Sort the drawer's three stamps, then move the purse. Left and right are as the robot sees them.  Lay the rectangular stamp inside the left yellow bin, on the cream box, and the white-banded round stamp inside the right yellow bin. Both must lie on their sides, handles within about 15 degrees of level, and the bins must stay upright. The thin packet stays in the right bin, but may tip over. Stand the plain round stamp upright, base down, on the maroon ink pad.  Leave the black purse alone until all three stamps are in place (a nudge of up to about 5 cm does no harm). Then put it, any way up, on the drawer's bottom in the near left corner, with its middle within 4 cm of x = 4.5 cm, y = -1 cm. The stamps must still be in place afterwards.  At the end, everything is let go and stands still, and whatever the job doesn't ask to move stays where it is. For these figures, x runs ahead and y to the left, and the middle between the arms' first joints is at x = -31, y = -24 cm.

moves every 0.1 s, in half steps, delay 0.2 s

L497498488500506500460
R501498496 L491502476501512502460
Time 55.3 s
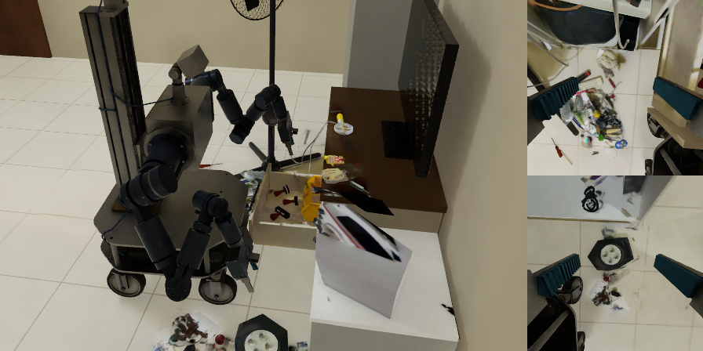C535 R494790519532595496489500401092e438769493 L534791731528596498490500400091e478770758

L486500452500520500467
L483498434500528500484e515486510
L478498419501538502494e524480512
L475496409500544500500
L474498404498544501500
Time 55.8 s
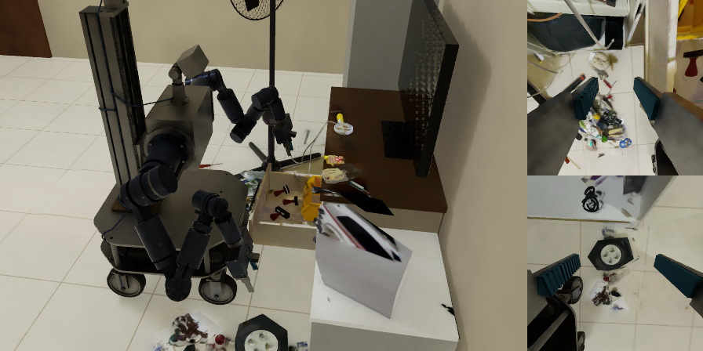C535 R494790519532595496489500401092e438769493 L532790720528596493473500404043e481768757

L474498404500544500500e532480482
L474500404500542500500e537474485
L474502405500542500500
L474504404500544500500
L474504404500544500500
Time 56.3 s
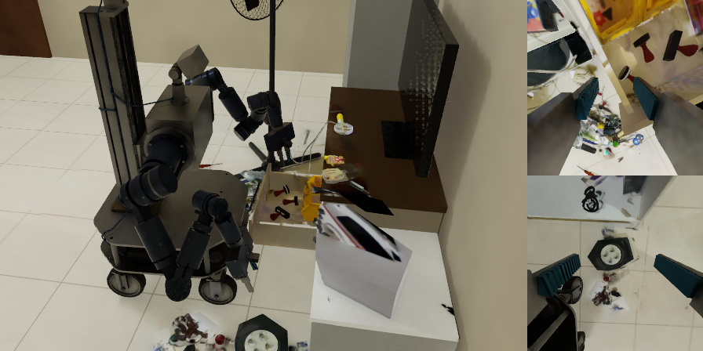C535 R494790519532595496489500401092e438769493 L526789694523596482437500423042e489764752

L474502404498544501500
L474502404498542501500
L475504416500536500500
L478504427500532500500
L484502446500524500500e495508447
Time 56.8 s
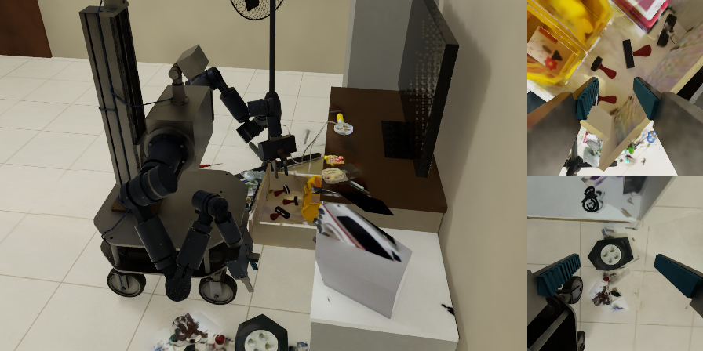C535 R494790519532595496489500401092e438769493 L520789668514595473411500454042e495761739

L488502468501516502500e486514454
L490504482501506502500
L494504495
L496504499
L496504499
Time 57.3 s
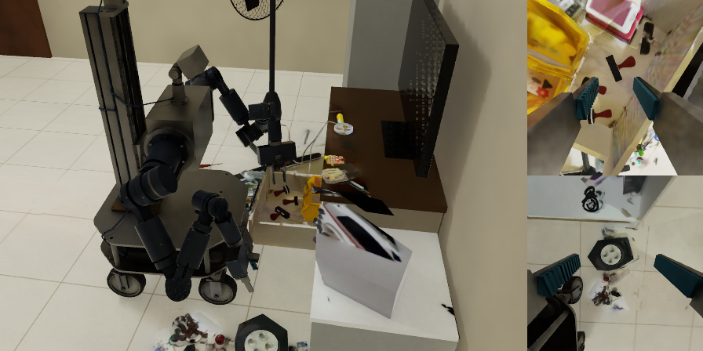C535 R494790519532595496489500401092e438769493 L517788658510595471405501468042e495761730

L496504499
L496504499
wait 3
L499508496500510500500
L500514494500520500500
L500526487498536501500
L499538482498550499500e490510503
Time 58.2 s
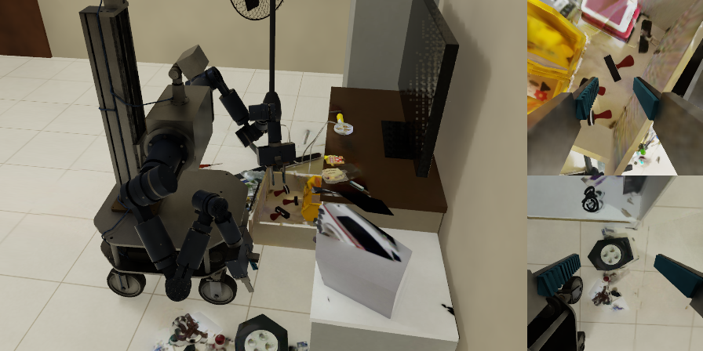C535 R494790519532595496489500401092e438769493 L517790657508595471403500474042e495761730

L497548476496560499500e492508494
L498554471496570501500
L498556471498572501500
L500554471498570501500
L499548475498562501500e506488458
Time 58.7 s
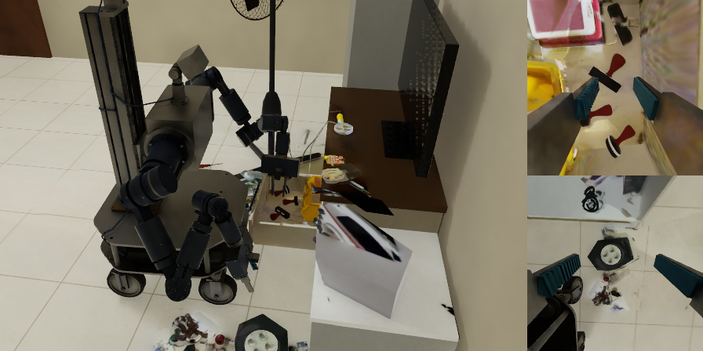C535 R494790519532595496489500401092e438769493 L516803652491595469405501531042e495761730

L500538477496554501500e500492452
L499528482498538501500
L499516490500522500500
L501506496498510501500
Le494506493
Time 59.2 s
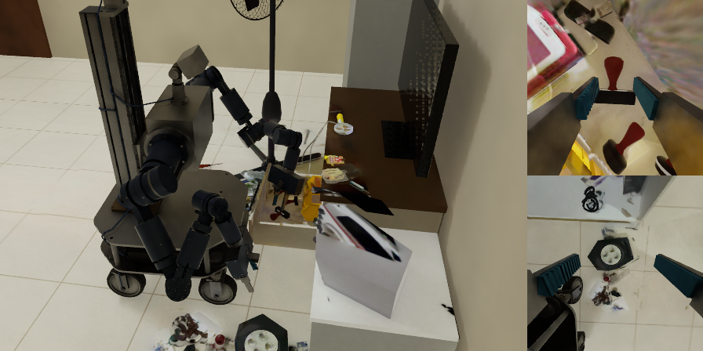C535 R494790519532595496489500401092e438769493 L516814646476594476432502573042e498756722

Le494506493
hold
hold
hold
L498508499
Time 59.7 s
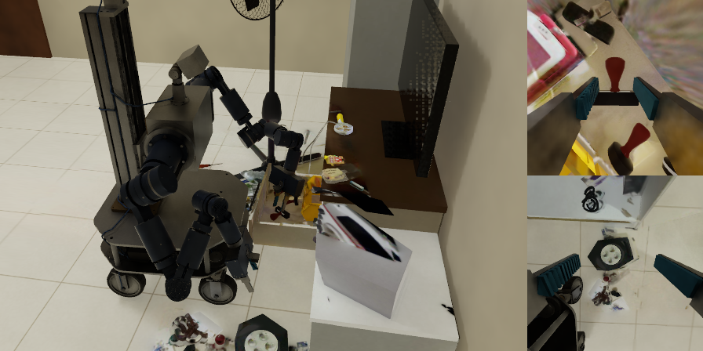C535 R494790519532595496489500401092e438769493 L516814646476594476434503575042e498757720

L497516497
L496526493
L493536492e479522485
L494536493e476524484
L494532493
L496522495
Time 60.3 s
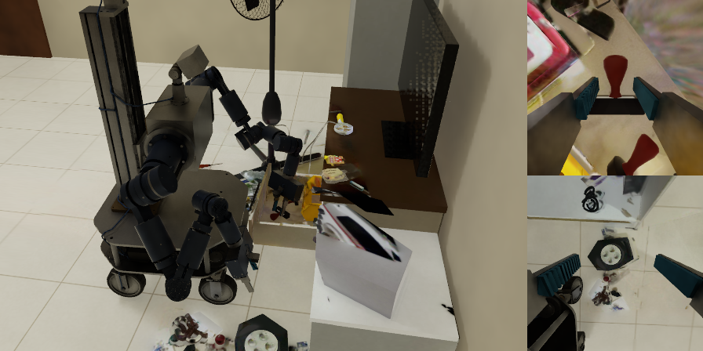C535 R494790519532595496489500401092e438769493 L515820645476594476434503575042e495759719

L497514497
L499506498500500500460
L499500498500500500460e492506494
L496502499502500499475e491506492
L498500501500500500475
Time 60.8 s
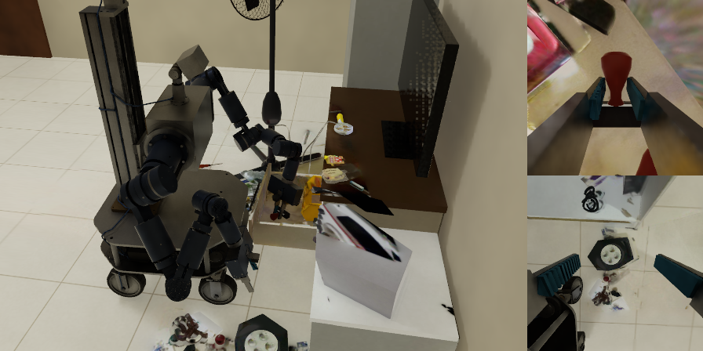C535 R494790519532595496489500401092e438769493 L515824644476594475434503575026e493761718

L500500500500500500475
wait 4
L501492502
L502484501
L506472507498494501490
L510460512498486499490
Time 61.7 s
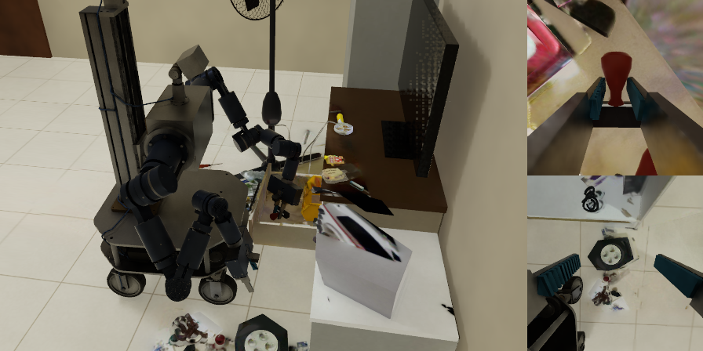C535 R494790519532595496489500401092e438769493 L515824644476594476434503575026e492762718

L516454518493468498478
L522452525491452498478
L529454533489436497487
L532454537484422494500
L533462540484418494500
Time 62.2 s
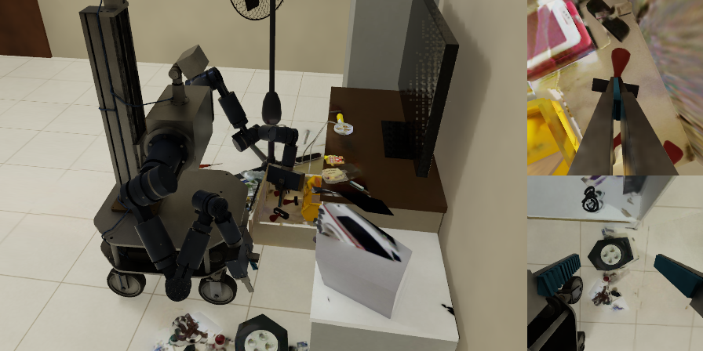C535 R494790519532595496489500401092e438769493 L519811648487592464414508550000e490766724

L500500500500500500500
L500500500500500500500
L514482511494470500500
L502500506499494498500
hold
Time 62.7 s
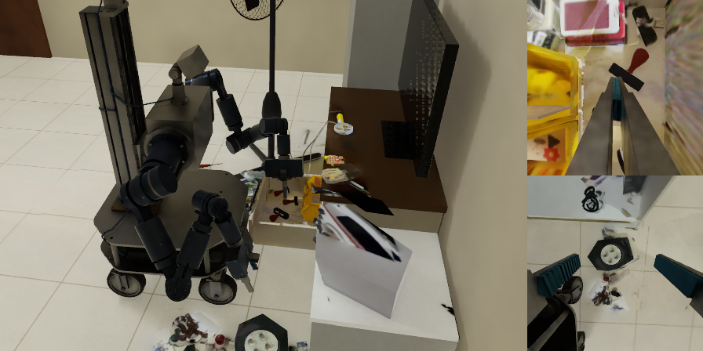C535 R494790519532595496489500401092e438769493 L524805653505589455402512513000e482773730

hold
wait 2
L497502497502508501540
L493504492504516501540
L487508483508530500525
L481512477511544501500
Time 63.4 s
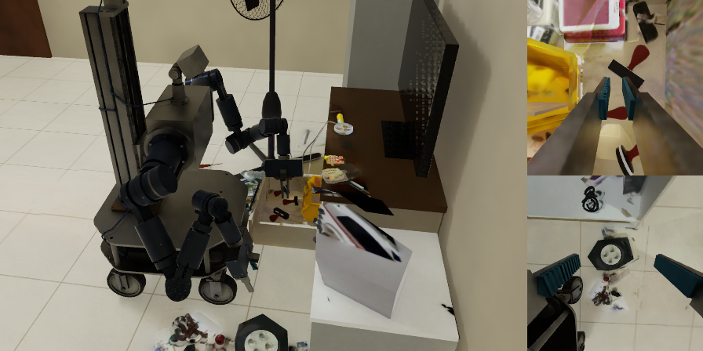C535 R494790519532595496489500401092e438769493 L524806653504590456402512516026e482772730

L477518473513552502500
L476522469515558502500
L479522471515548502500
L482526476513538500500
L489520484506526500500
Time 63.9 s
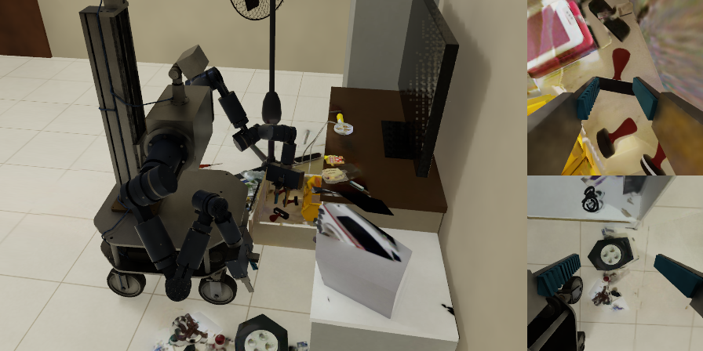C535 R494790519532595496489500401092e438769493 L518811647486594470419506559041e492763723

L493514490502512501500
L496508495
Le493504490
Le493506492
hold
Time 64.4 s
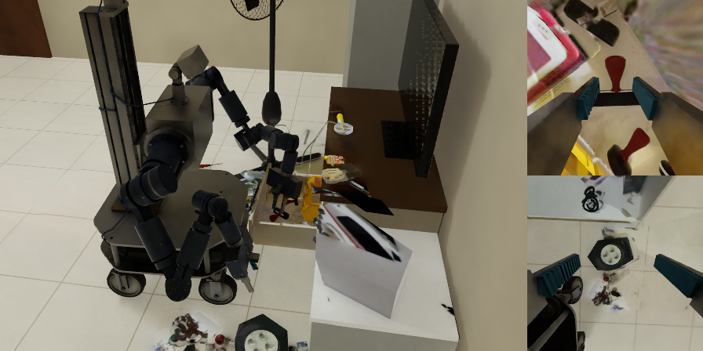C535 R494790519532595496489500401092e438769493 L516815643481596478431503572041e495759716

hold
hold
L498508499
L498514499
L497526497
L494534495
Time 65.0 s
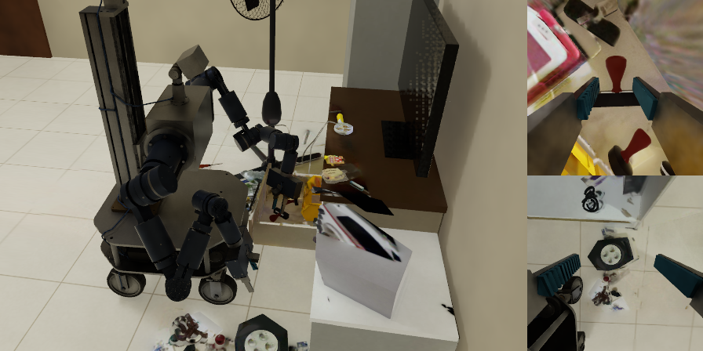C535 R494790519532595496489500401092e438769493 L516816643481596478431503572041e493760715

L494534495e478518490
L494532495e478518488
L494522495
L498512499
L500504500500498500460
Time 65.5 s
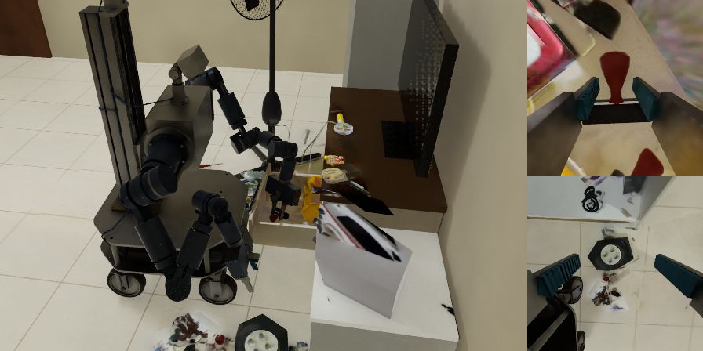C535 R494790519532595496489500401092e438769493 L514824642481596478431503572041e490763714

L496504499500498500460
L499500498500500500475
L500500500500500500475
L500500500500500500475
hold
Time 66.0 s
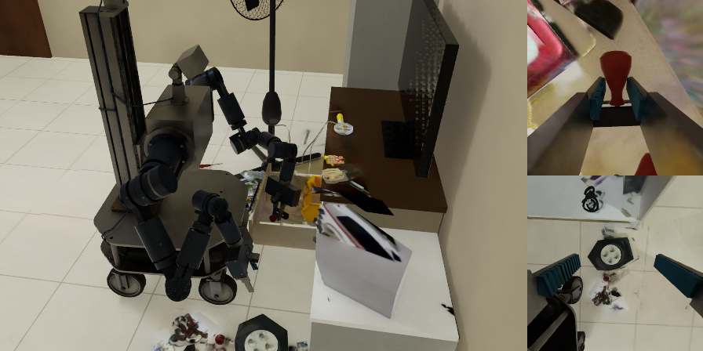C535 R494790519532595496489500401092e438769493 L514825642481596478430503571026e489764714

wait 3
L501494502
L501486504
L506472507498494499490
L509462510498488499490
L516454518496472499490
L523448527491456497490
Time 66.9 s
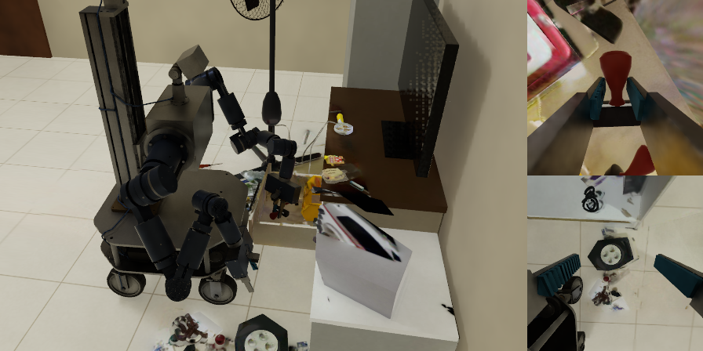C535 R494790519532595496489500401092e438769493 L515820642482595476428504569026e489765715

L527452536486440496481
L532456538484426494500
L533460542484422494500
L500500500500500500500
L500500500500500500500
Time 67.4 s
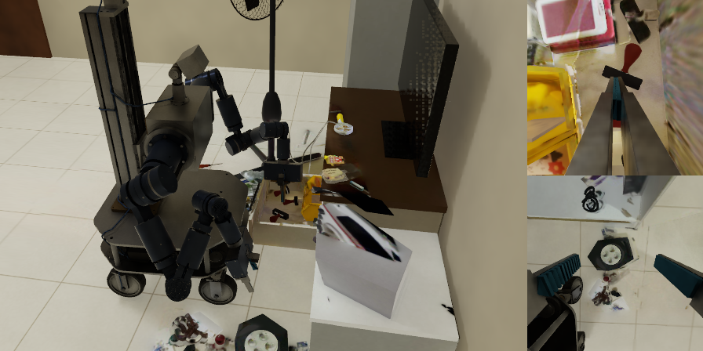C535 R494790519532595496489500401092e438769493 L522806650504592460403513520000e482772723

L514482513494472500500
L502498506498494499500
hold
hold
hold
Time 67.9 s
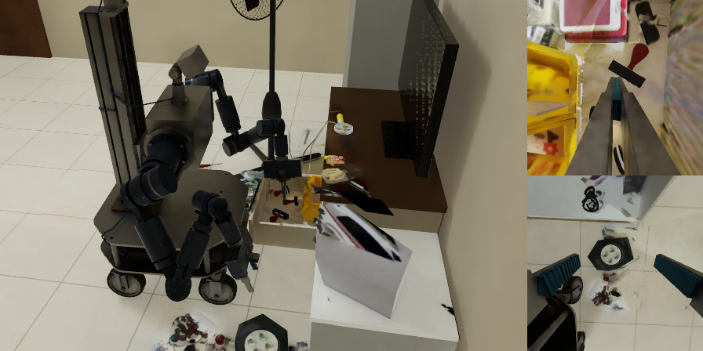C535 R494790519532595496489500401092e438769493 L523805652508591459402513511000e478774724

hold
L498504501503488503534
L494508500507478508534
L487514498512460513520
L482520497518442518500
L477524494521430523500
L473528493524420526500
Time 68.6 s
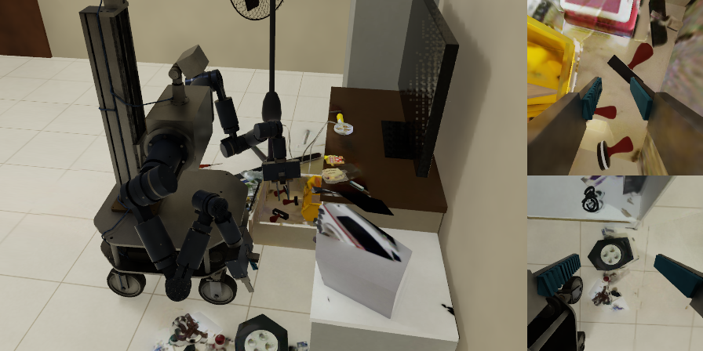C535 R494790519532595496489500401092e438769493 L522808652510594468401506486035e476774718

L474524495522428525500
L477520494519436522500e506478457
L484516496515456514500e518482484
L493508498509476508500
L498504499503488503500
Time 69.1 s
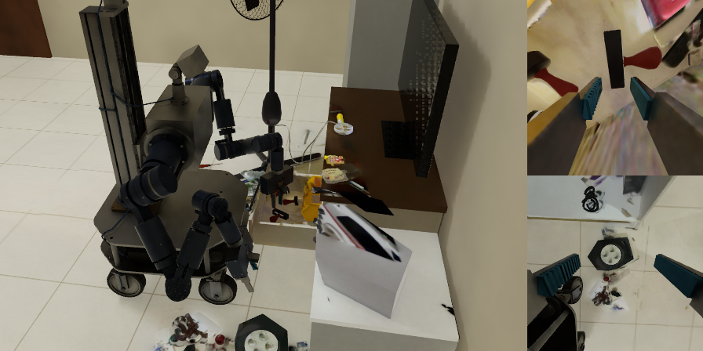C535 R494790519532595496489500401092e438769493 L515815651501600492431494428035e472771701

hold
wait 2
L500506500
L500514500
L498524501
L498532501e514506527
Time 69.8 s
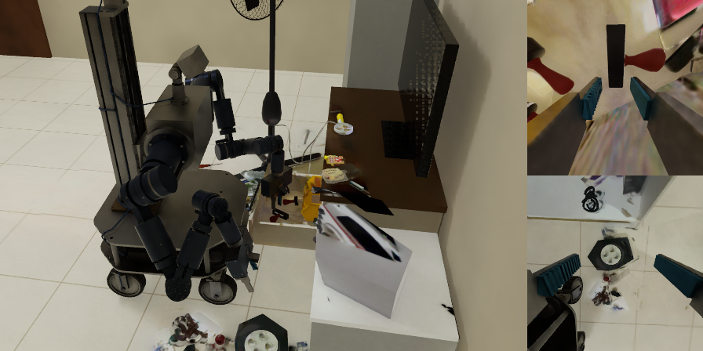C535 R494790519532595496489500401092e438769493 L515816651499600494437495422035e473770700

L499532498e517504530
L501530502
L500520500
L500512500
L500506500500500500466
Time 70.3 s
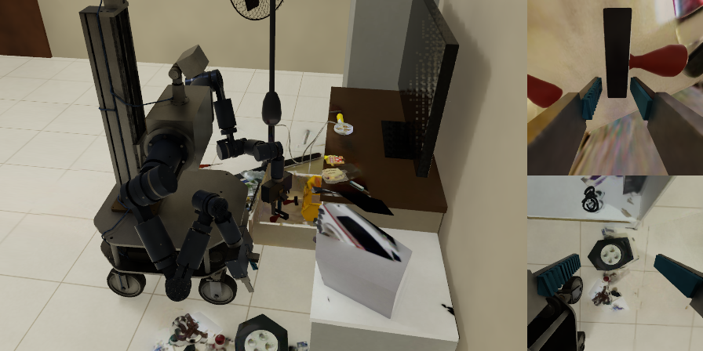C535 R494790519532595496489500401092e438769493 L515824650499600494437495422035e475771705

L500502500500500500466
L500500500500500500479
L500500500500500500479
L500500500500500500479
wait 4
L500492500
L500484500
L504470507499496498490
L510458512499492498490
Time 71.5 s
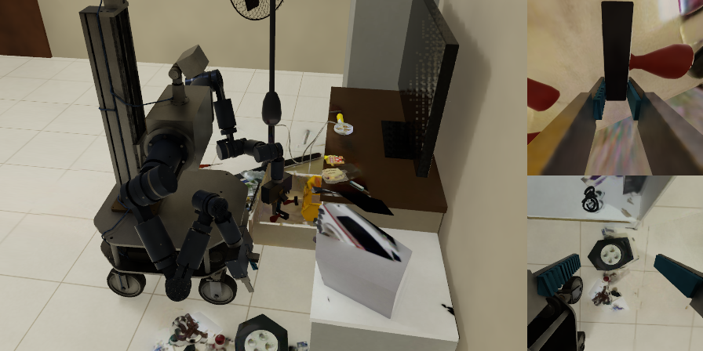C535 R494790519532595496489500401092e438769493 L514824651499600494437495422022e475772705

L523446527498480494490e519494513
L533438540497468490490e521496523
L546446555496460487490
L555454565493450483490
L560470576493448483490
